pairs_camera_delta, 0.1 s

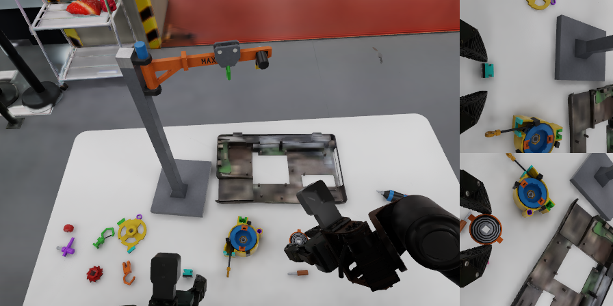R 159 200 726, -21 18 96, 85 -46 27, 44. L -101 297 758, 8 -5 99, 100 3 -8, 41. Camera 845, -5 -56 -82

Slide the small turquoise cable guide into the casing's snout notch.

R: position x=+0 y=+0 z=+0 rotation rx=+0.0 ry=+0.0 rz=-0.1 grip=-44 | L: position x=-5 y=+8 z=-1 rotation rx=+0.0 ry=-0.2 rz=-1.0 grip=-1
